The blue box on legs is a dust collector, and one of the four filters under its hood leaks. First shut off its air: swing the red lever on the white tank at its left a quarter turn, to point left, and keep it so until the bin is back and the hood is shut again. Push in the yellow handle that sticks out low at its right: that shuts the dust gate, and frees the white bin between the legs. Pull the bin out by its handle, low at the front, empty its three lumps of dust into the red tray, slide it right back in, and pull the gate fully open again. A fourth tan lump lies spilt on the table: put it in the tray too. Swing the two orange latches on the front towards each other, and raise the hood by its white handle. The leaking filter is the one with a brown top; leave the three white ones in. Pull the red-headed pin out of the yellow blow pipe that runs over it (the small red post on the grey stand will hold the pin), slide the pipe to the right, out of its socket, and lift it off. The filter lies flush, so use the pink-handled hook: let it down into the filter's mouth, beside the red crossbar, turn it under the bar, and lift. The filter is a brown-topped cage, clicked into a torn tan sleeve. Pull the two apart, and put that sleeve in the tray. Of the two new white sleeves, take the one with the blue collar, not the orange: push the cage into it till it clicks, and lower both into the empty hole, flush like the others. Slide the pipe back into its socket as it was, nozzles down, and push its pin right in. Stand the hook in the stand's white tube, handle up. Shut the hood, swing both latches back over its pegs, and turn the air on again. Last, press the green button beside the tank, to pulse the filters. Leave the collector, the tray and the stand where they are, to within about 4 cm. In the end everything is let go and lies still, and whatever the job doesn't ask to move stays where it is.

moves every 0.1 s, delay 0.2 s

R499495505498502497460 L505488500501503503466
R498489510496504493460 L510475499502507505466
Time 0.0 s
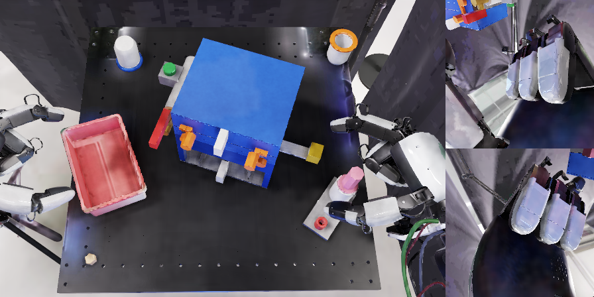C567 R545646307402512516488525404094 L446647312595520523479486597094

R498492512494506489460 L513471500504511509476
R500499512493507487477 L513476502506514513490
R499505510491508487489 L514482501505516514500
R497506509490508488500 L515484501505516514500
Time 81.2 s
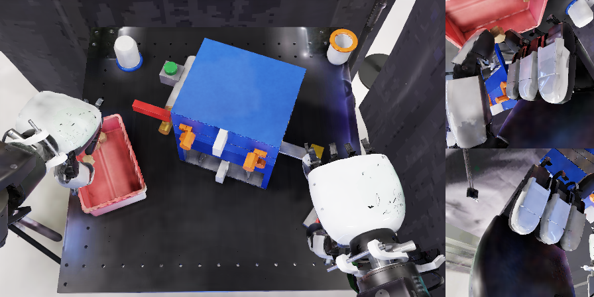C567 R534642294455585527509534407053 L454658316533594499503500600013

R481497490503493498500 L502516508500499501491
R488500494501496500500 L501513505
R494501497 L501512502
R497500499 L500512500
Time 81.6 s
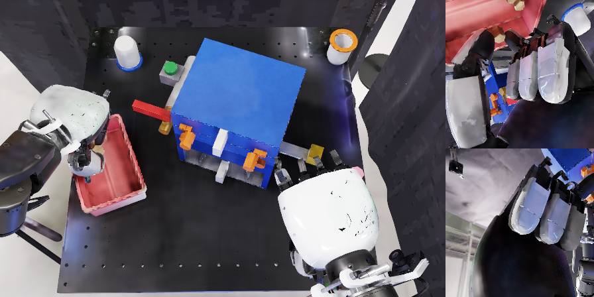C567 R527640290456586527521539410053 L456664322535594500500500600013

R498500499 L500510500
R498500499 L500509500
R498501499 L500509500
L500509500
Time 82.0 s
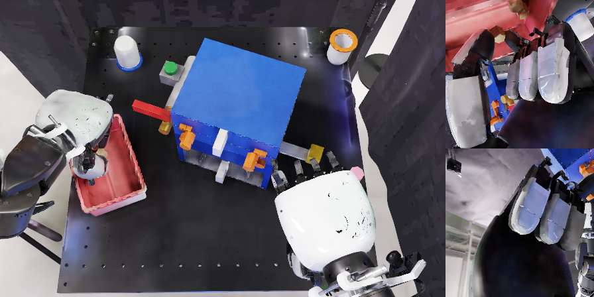C567 R527640289456585527521539410053 L456668322535594500500500600013

L500507500
L500503500
L499501501
hold
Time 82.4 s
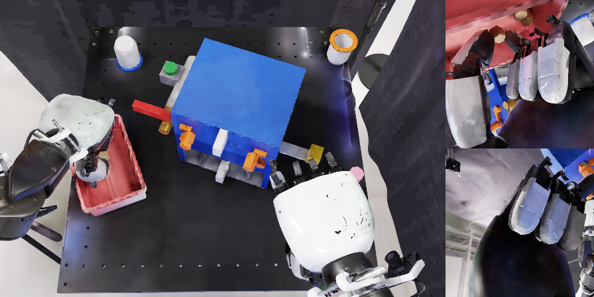C567 R526641289455585527521539411053 L456671322535594500500500600013

hold
hold
hold
R495509510500501499500 L500500500500500500540
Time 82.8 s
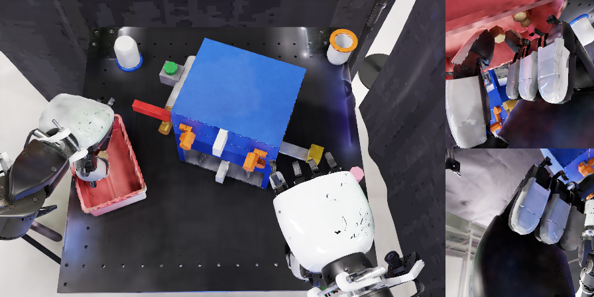C567 R526641289455585527521539411053 L456671322534594500500500600013

R490519520500502499500 L500500500500500500540
R485518520 L500500500500500500540
R484513514 L500500500500500500536
R481506511 L501485499499501500527
